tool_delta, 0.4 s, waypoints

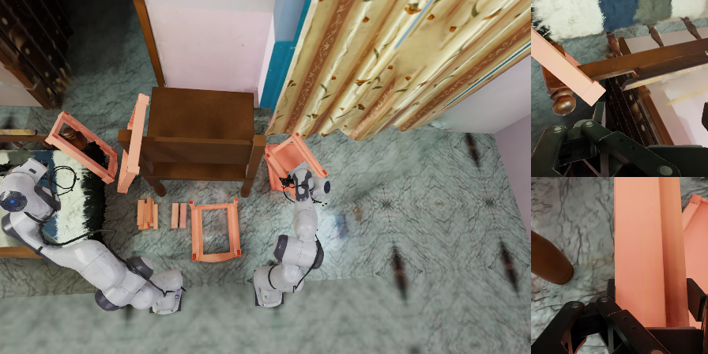R 360 1674 617, -51 75 42, 74 14 66, 64. L -777 1203 446, -41 67 62, -91 -35 -23, 88. Camera 1913, 14 93 34, 99 -14 0

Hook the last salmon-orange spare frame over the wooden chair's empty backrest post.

R563444354516521485459 L500500500500500500501
